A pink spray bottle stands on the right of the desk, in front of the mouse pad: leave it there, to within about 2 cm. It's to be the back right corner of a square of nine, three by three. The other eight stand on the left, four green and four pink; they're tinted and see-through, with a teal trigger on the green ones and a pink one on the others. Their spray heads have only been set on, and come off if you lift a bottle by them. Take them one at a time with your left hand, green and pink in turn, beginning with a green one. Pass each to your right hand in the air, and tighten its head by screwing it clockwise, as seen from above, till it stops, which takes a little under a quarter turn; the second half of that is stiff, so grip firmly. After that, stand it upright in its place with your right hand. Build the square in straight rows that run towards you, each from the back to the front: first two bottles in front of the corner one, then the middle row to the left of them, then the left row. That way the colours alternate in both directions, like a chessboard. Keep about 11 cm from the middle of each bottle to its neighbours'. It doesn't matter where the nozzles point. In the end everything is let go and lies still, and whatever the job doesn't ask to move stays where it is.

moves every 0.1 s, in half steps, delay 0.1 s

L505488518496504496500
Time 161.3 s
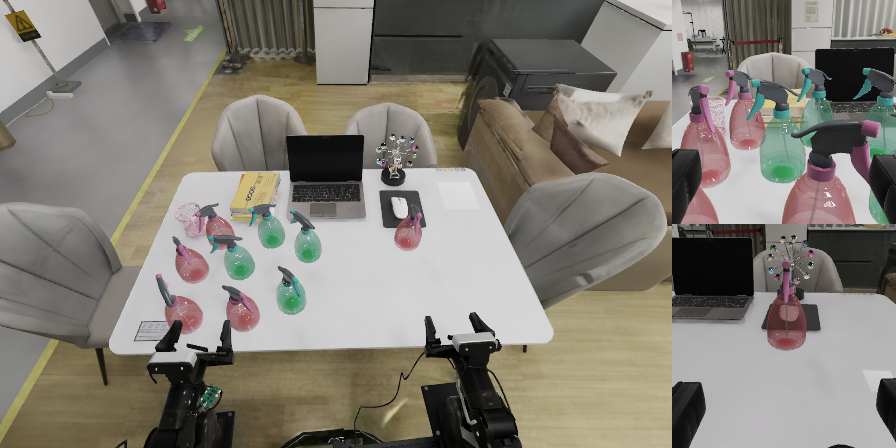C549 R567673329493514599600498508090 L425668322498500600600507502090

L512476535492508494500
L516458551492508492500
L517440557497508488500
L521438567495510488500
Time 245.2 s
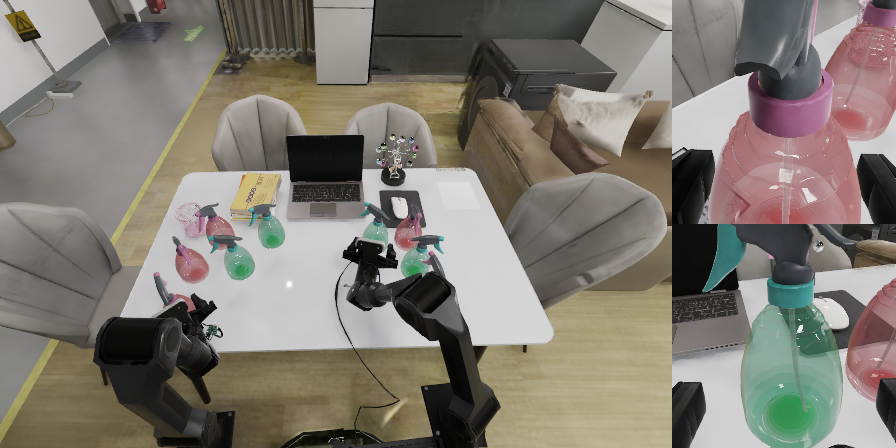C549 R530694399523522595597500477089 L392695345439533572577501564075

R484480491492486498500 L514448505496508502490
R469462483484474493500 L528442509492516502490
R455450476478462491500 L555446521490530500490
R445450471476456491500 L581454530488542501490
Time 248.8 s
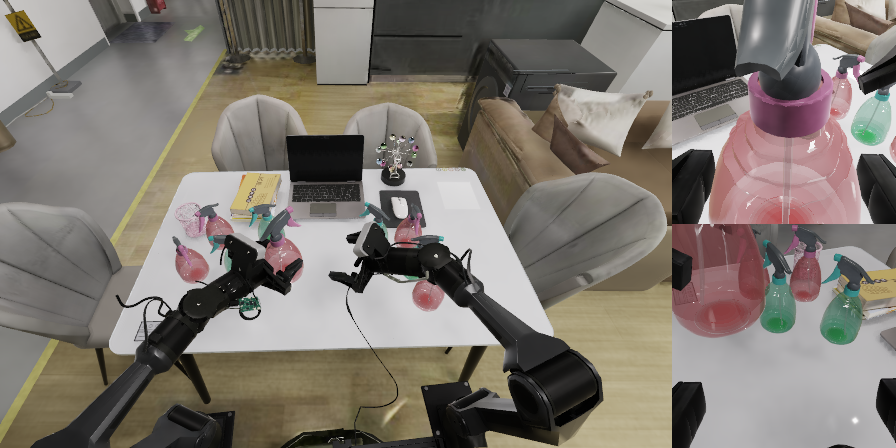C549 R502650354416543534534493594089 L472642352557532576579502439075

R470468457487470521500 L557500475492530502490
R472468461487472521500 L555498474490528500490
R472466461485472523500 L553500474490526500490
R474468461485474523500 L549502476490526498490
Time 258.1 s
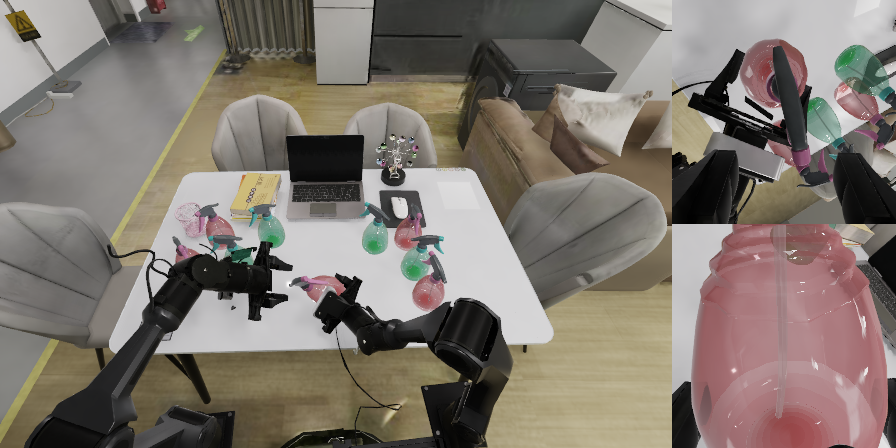C549 R495696358453545576552444565083 L472657341558574535511451586050

R497460516536494506490 L503514520488484497500
R497460516536494508490 L503514518488486497500
R495454516536494508490 L501508516494490498500
R493448514534494508490 L497504514498492500500
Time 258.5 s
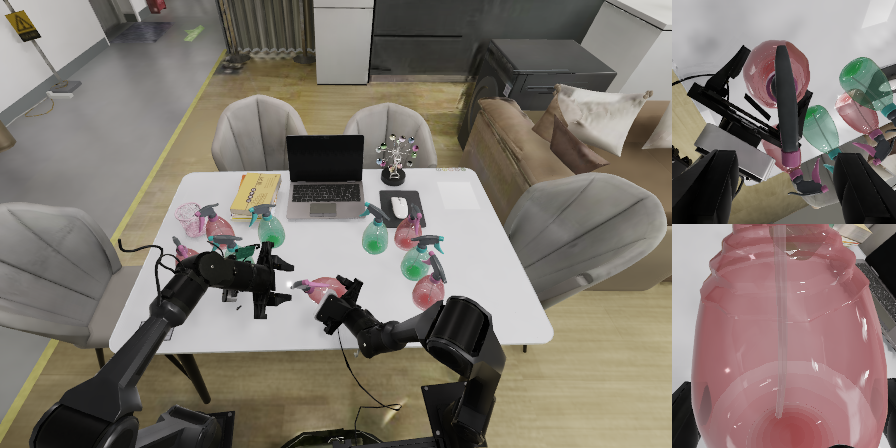C549 R496698358454543578552442563083 L473659342557576532505458590050

R491444514532494509490 L497500512
R491444514530494509490 L497500512
R491446514530494507490 L497500512
R491446512530492507490 L497500512
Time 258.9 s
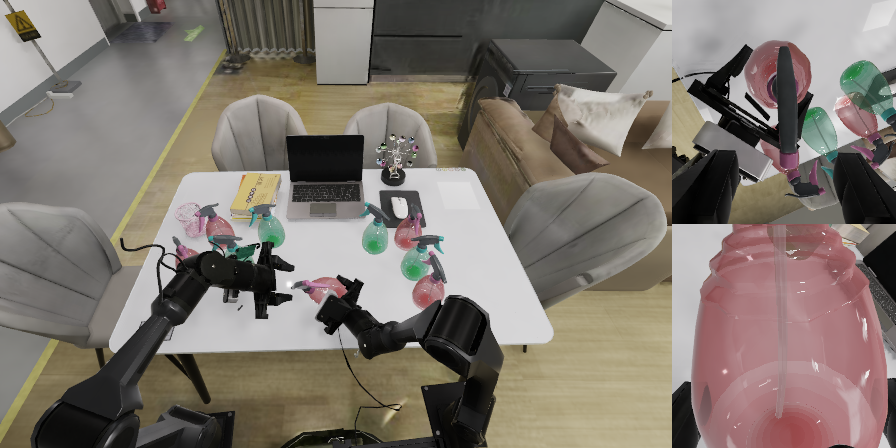C549 R496698359454542578552442562083 L473659342557576533503458591050

R491448512530494507490 L498500510
R493452512526496509490 L498500506
R495458512520500509490
R498468510514500507490
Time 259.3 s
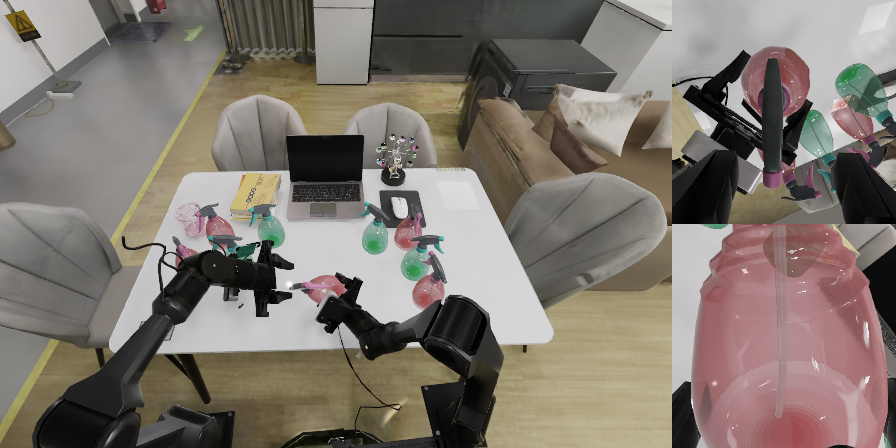C549 R495694359450535579550437559083 L472659343556576534503457590050

R500478508510502504490
R500484506508502504490
R500488504
R500494502
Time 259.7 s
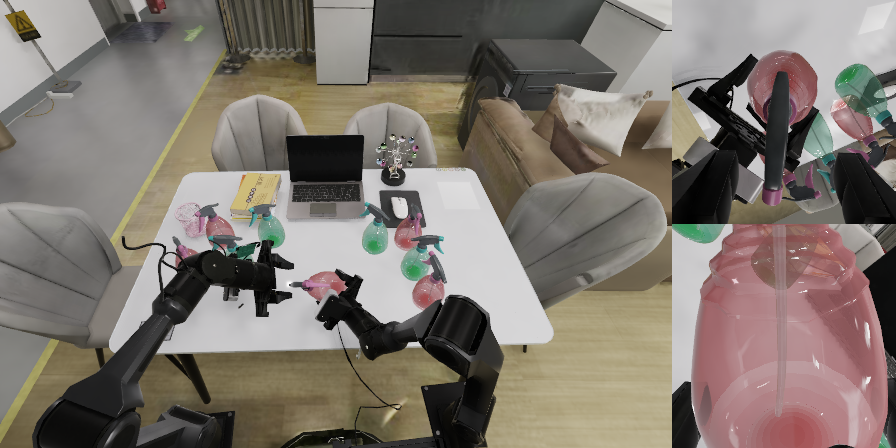C549 R495692360450530581552436556083 L472659344556576534503457590050

hold
hold
hold
L502514502506500498488
L504528502510502496488
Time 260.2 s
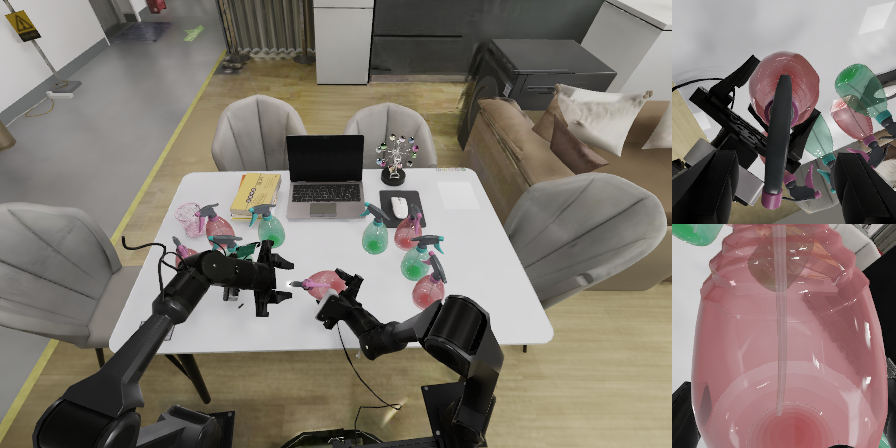C549 R495692360450530581552436556083 L472659344556575535502457590045

L512536505510504498493
L518532505508504498500
L520524505504504500500
L516522505
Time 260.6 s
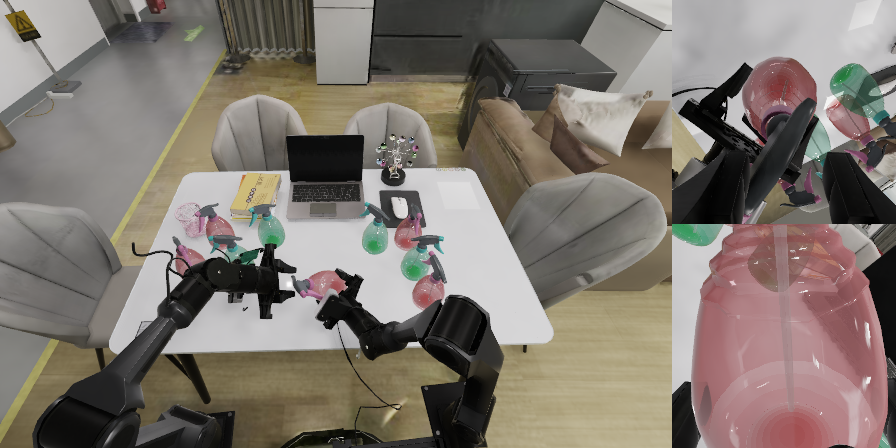C549 R495692361451530582553436556083 L474663346556573539503451587038

L514524503
R494498498 L514526501
R492494498 L516526501498504500500
R490492496 L516528499
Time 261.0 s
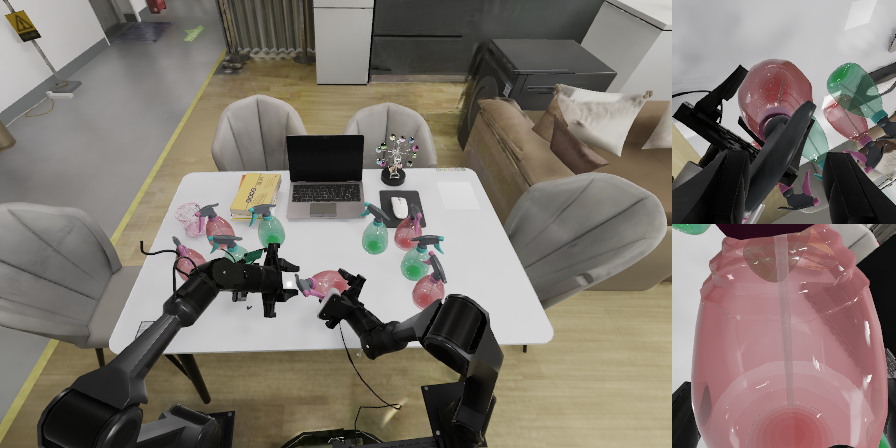C549 R496693361452532582553436556083 L476665347556573539504451587038

R492492498 L514524499
R498496502 L510516498
L506512496500502500462
L502508494500502500462
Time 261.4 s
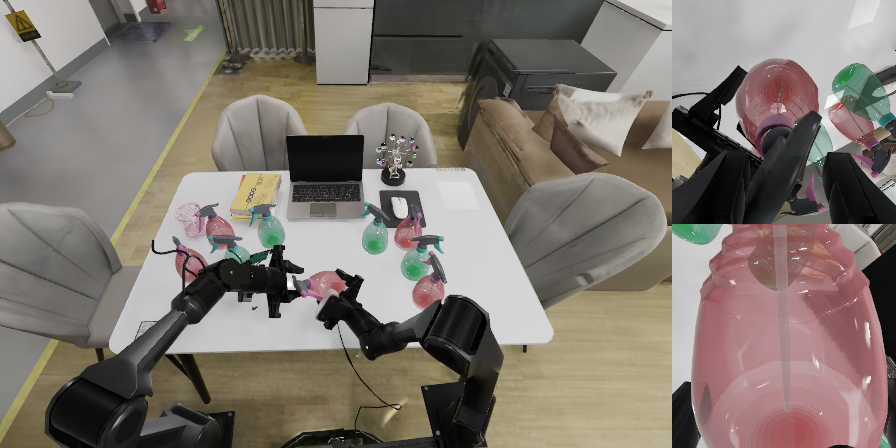C549 R495692361451530582554437556083 L477668348556573538504452587024

L502506496500502500477
L502504496500502500487
L502504494500500500487
L500504496500500500487
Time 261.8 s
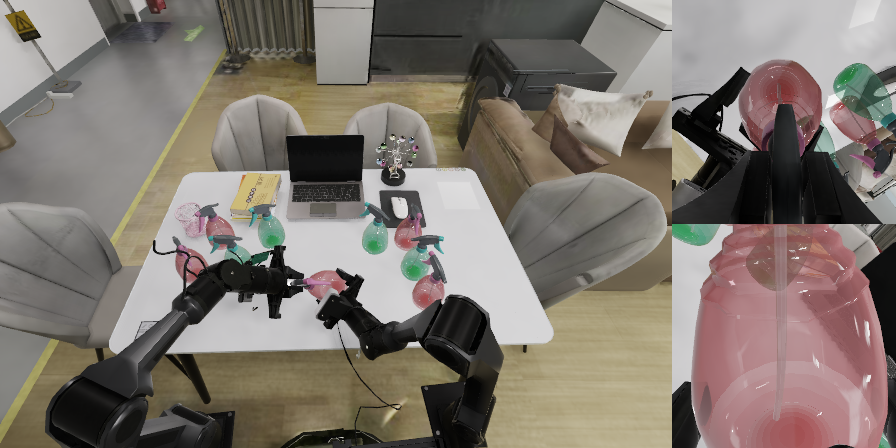C549 R495692361451530582553436556083 L478668348556573538505451587014

L500504496514520511490
L500502494529540521490
L500502496550566536490
L500502496564582545490
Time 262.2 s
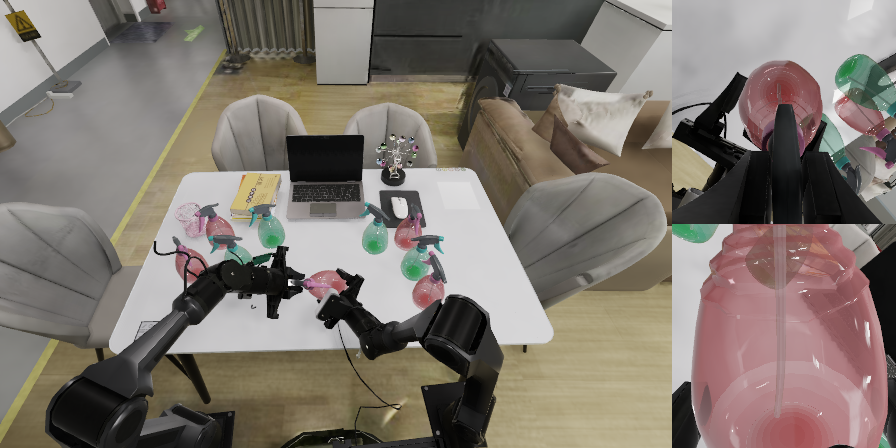C549 R495692361451531582553436556083 L478669348557573538524441577014

L500502496572592551490
L500502496576594554490
L498502496570588551490
L498502496566582547490
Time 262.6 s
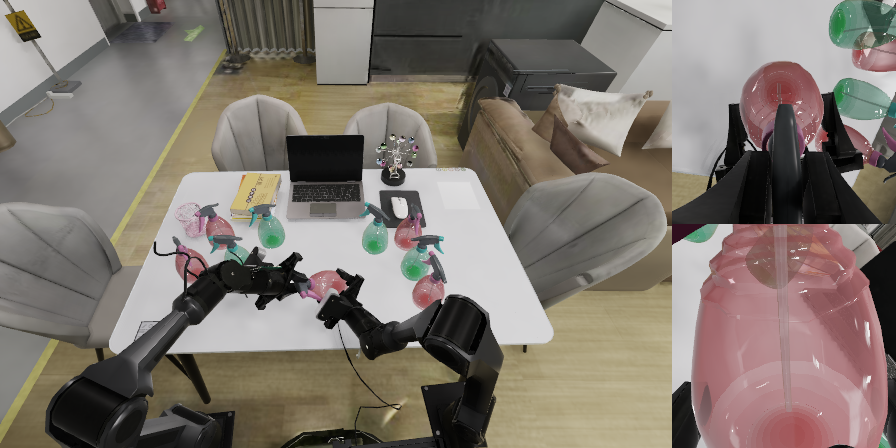C549 R496692361451531582554436556083 L478669348557573538568432527014

L498504496554570541490
L496504496546560536490
L496504496531540525490
R498502496 L496504496521528519490
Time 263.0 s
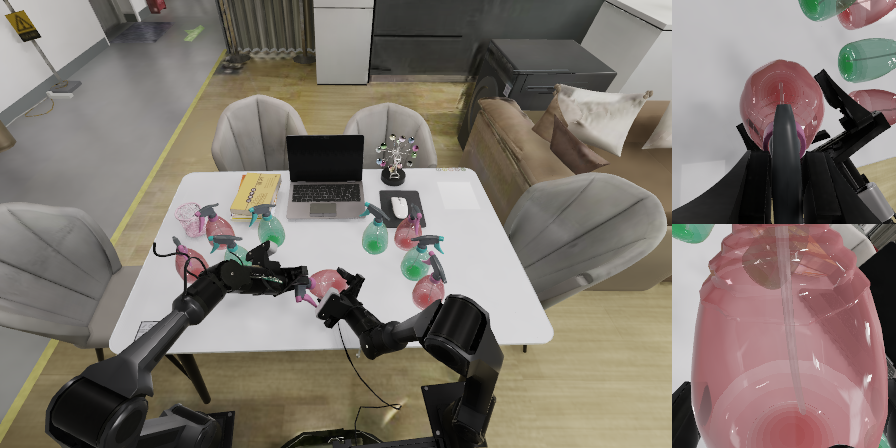C549 R496691362452529583553435554083 L478668348558572538580440493015

R496506494 L496506496517522517490
R496506494 L496506496515520515490
R496506494 L496504496515520515490
R496506496 L496504496513520515490
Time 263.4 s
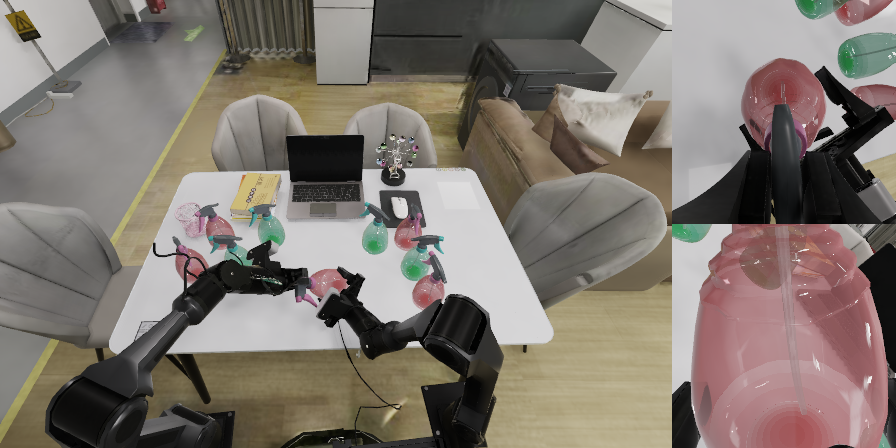C549 R496691362452529583553435554083 L478669348558572538580441491015

R496504496 L496504496513518513490
R496504496 L496504496512516511490
R496504496 L498504496510514510490
R498502498 L498502496508512508490
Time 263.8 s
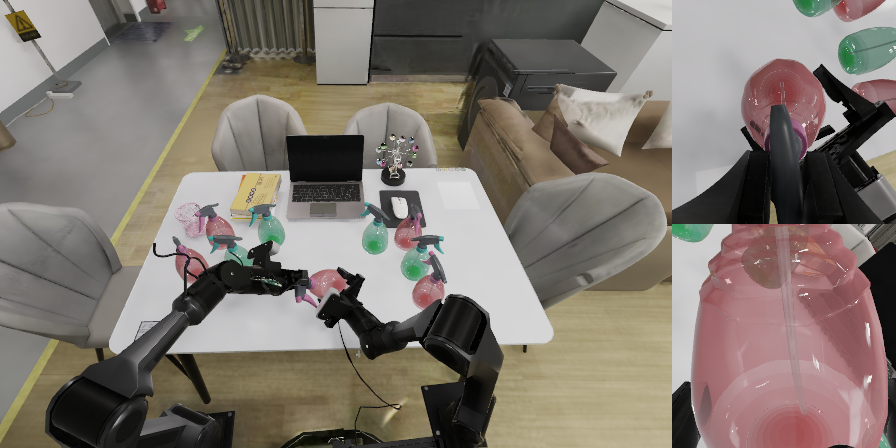C549 R496692361452530582553436555083 L478669348558572538581443486016

L498502496506508506490
L498500496504506504490
L500500498504506504490
hold
